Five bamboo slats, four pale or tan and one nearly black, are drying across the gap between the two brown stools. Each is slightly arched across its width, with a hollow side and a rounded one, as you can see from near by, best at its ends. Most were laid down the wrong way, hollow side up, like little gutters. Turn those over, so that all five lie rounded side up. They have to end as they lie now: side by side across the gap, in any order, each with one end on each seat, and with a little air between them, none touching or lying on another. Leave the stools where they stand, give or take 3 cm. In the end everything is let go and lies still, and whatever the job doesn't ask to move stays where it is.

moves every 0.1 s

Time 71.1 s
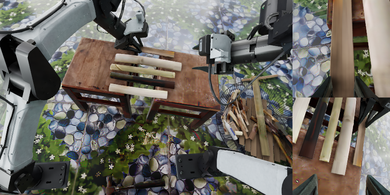C567 R541587318435568534496452588055 L503614351569572494483508402026

R501499497514497504500 L498479494495497496490
R501495500518496505500 L496470491489493494490
R499494502519495505500 L495463487482489492490
R498494503520494505500 L496456486479488490490
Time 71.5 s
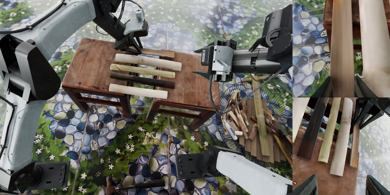C567 R541588316431560541497441581055 L503613348569571489489496401026

R497493505520494505500 L497451487479487488490
R497492506520493505500 L496448489479486487490
R496492506521493504500 L496451490478486486490
R496492506521493504500 L497450490477486486490
